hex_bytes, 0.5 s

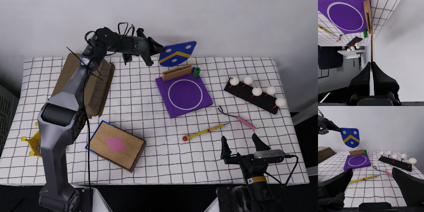R 283 677 184, -10 25 96, 100 3 9, 100. L 13 596 495, 80 52 30, -28 -12 95, 5. Camera 850, 1 91 41, 100 -1 0

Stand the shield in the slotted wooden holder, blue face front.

80080080080080080000086F7F888182678573AFFF
